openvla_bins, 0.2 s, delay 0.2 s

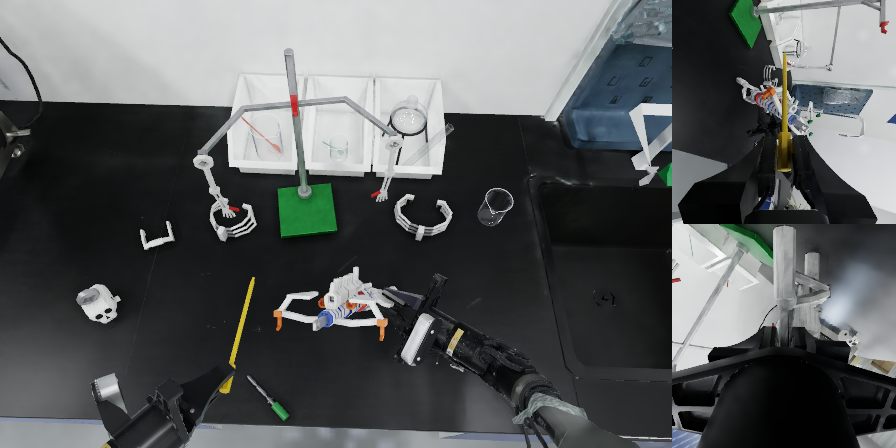R 88 133 762, -78 -41 48, -39 91 15, 8. L -143 192 540, 62 -46 64, 21 -69 -70, 10. Camera 839, 0 -47 -88

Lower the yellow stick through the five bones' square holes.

128 128 128 128 128 127 0 134 120 108 105 143 121 0
